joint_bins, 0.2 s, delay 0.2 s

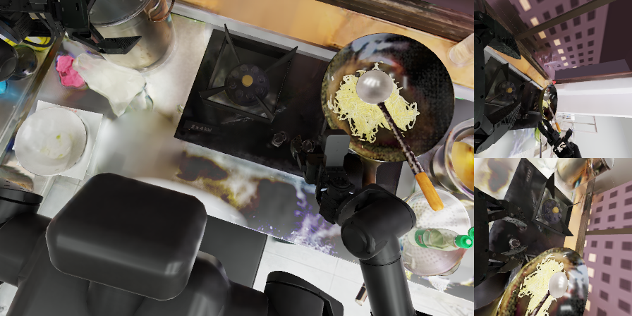R joints 17 -52 -12 -142 -81 60 -32, 393 -235 292, 66 24 -71, 32 -95 -2, 49. L joints -5 62 9 -117 49 27 -48, 488 212 488, 47 -83 -29, -88 -46 -12, 94. Camera 140 -111 1114, 17 5 -98, 31 -95 0

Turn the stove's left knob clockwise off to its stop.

84 123 191 158 191 110 201 132 128 128 128 128 128 128 128 253
